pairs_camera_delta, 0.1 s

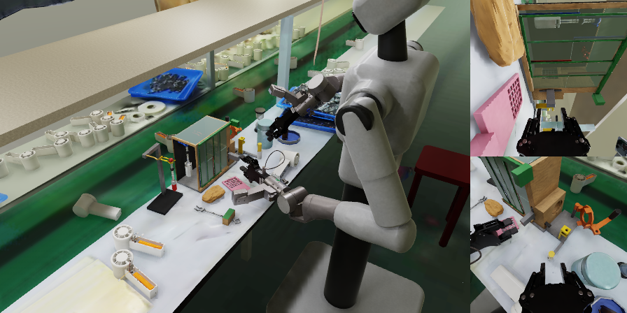R 131 -79 1420, -69 65 34, -11 -55 83, 29. L 29 25 1337, -58 -45 68, -1 -83 -56, 39. Camera 825, -1 -83 -56

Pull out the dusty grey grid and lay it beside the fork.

R: position x=+0 y=+0 z=+0 grip=+1 | L: position x=-2 y=-2 z=+1 rotation rx=+0.0 ry=-0.2 rz=+0.1 grip=-1
